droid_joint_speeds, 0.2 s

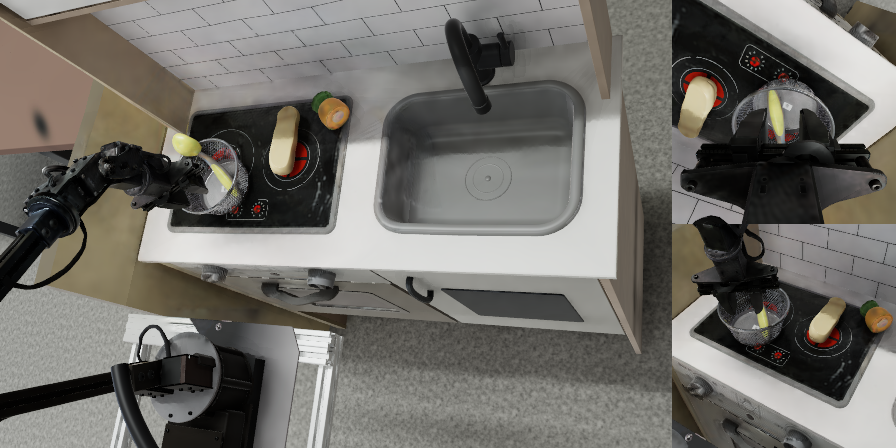R joints 11 -15 47 1 44 -20, 229 46 97, 22 3 -98, -48 87 -8, 27. Camera -17 -503 700, 27 46 -84, 11 -89 -45

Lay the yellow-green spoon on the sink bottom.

[-0.03, 0.26, -0.20, 0.16, -0.18, -0.54, 0.52]
